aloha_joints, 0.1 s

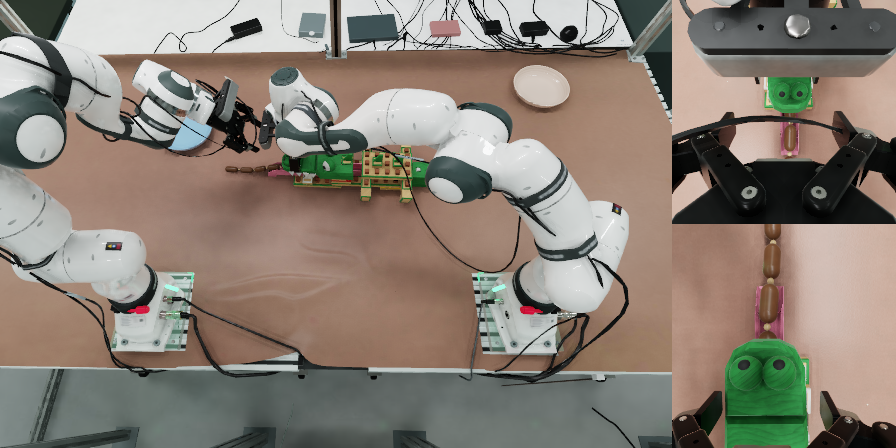R joints 57 53 -1 -66 0 120 -30, 425 117 79, 1 3 -100, 100 -7 0, 89. L joints 4 4 -23 -139 -68 134 127, 437 220 175, -5 -72 -69, -100 7 0, 88. Camera -268 -27 1087, 42 2 -91, 0 -100 -2
[0.066, 0.067, -0.408, -2.424, -1.192, 2.334, 2.216, 1.00, 0.992, 0.926, -0.021, -1.159, 0.007, 2.099, -0.530, 1.00]

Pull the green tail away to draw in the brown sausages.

[0.066, 0.067, -0.408, -2.424, -1.193, 2.334, 2.216, 1.00, 0.991, 0.919, -0.021, -1.166, 0.008, 2.101, -0.532, 1.00]
